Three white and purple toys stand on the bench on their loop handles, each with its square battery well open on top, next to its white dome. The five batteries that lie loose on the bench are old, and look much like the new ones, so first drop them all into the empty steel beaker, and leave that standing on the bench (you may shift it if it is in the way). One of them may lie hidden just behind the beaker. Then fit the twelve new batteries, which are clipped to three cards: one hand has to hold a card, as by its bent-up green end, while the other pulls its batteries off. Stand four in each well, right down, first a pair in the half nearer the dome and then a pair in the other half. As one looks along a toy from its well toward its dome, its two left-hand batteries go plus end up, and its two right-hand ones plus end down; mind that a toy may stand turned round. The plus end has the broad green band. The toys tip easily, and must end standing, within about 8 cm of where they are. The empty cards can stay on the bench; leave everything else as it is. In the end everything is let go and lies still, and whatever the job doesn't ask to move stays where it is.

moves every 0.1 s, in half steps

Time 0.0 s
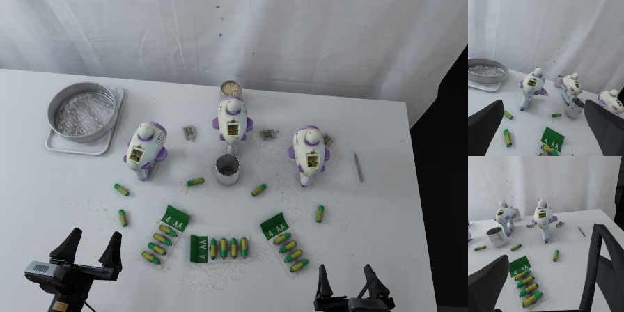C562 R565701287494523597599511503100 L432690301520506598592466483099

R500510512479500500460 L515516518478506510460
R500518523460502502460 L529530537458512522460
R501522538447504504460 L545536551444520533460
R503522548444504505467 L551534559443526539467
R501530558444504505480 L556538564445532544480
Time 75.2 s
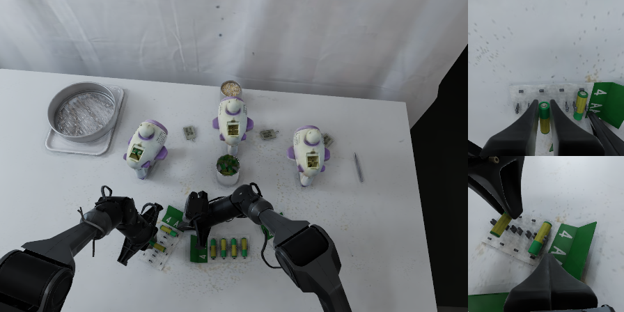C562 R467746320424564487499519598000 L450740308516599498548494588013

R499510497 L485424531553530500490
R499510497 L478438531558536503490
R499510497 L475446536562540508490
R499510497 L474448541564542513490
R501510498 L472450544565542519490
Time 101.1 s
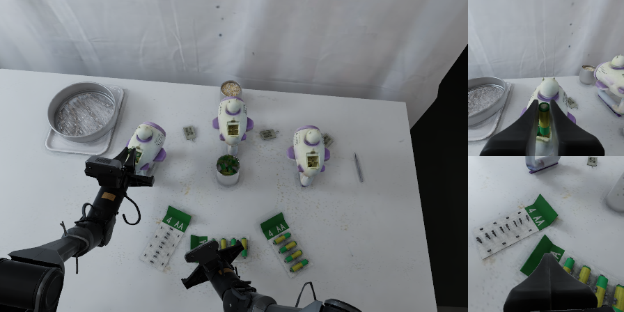C562 R485733303460564565583496555000 L439703358516519597599500483012

R508502474527532529500 L502498504
R497522485516518521500 L503496502
R489528496506510517500
R483508502501506514500
R480490502499504513500
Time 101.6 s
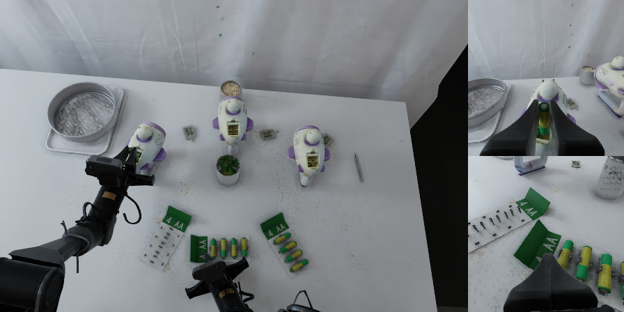C562 R487741300463555575588496547000 L439702358516518597599501483012

R482478503500504512500
R482476503500504512500
R482476503499504511500
R482476503499504511500
R483478502500502509500
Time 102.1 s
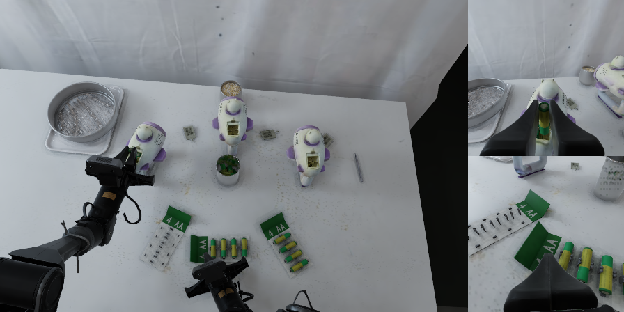C562 R487740301462554576589497546000 L439702358516518597599501483012

R486482501498502508500
R491490500
R496496500
hold
hold
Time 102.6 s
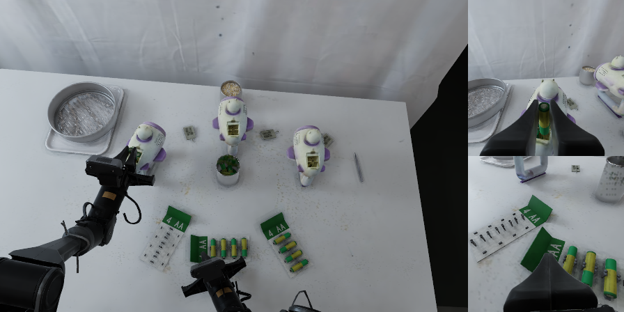C562 R485739301462553575589500545000 L439702358516518597599501483012

hold
L502508501498502499490
L504516500
L504520498
L502522497
L501524494
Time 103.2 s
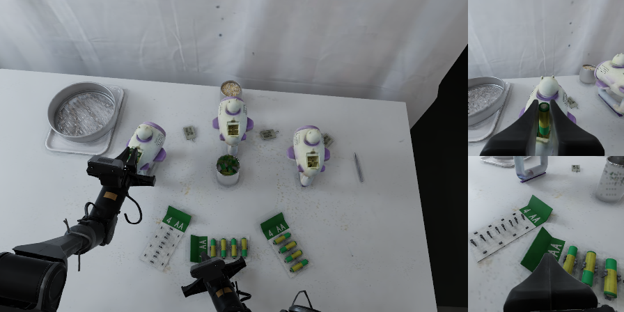C562 R485739301461553575589500545000 L439704359516519597599501483012

L501528494
L500540496
L503550499500504500490
L502538497
L501522494
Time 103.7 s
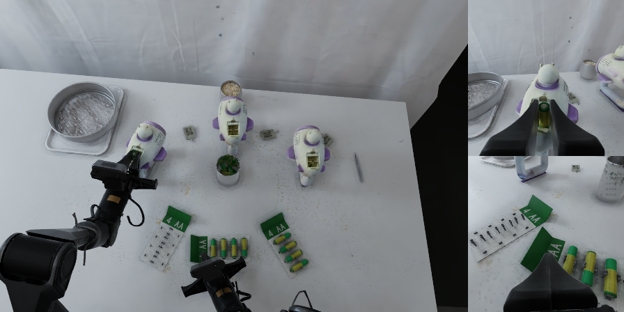C562 R485739301461553575589500545000 L440711359517518597598501482012

L501510494
L501508494
L501508494
L501508494
L499506495
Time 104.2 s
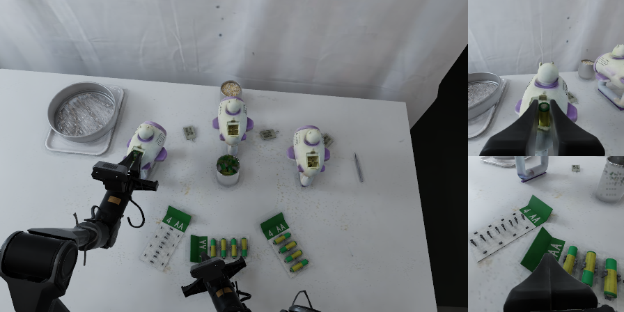C562 R485739301461553575589500545000 L440711359519518597598501481013

L498506496
L497504498
L496504500
L497504501
hold
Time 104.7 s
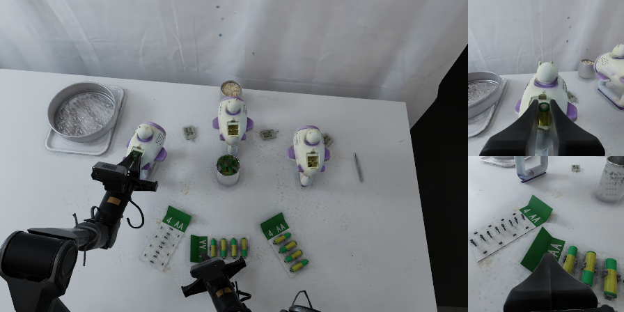C562 R485739301461553575589500545000 L440712359519518597598500481013

hold
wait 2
L500500500500500500514
L500500500500500500511
L500500500500500500507
hold
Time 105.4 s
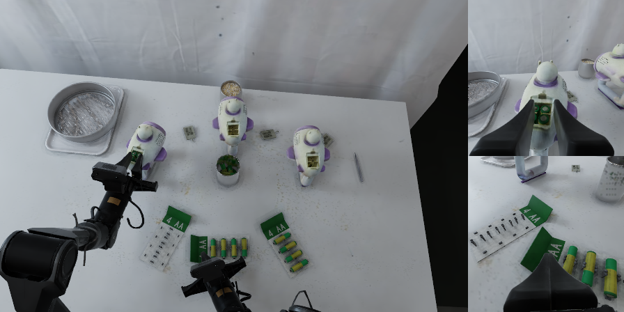C562 R485739301461553575589500545000 L440712359519518597598500481023

hold
hold
L505484480498500499500
L508466458495502497500
L547476435480510491500
L582494420465518485500
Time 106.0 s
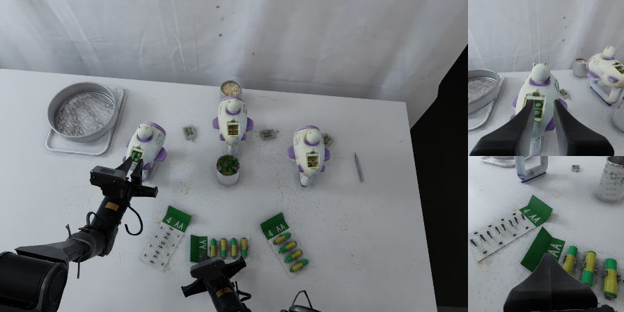C562 R485739301461553575589500545000 L444708351522523595597497478023

L606518420449520480500
L607530421440518480500
L603532428435514481500
L600526438434510483500
L598524441431506488500
